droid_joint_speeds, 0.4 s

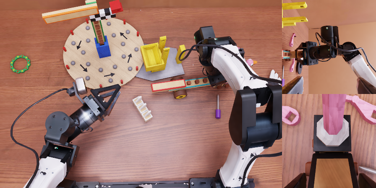R joints 7 117 87 -60 29 87, 390 -288 86, 6 -48 -88, -99 -16 2, 51. L joints -14 60 15 46 37 -86, 279 79 243, 63 -77 1, -6 -4 100, 54. Camera 48 24 895, 32 -2 -95, -3 -100 1

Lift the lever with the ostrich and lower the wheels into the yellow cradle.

[0.00, -0.03, -0.04, 0.04, 0.00, -0.02, 1.00, -0.01, 0.00, 0.00, 0.00, -0.01, 0.00, 0.41]
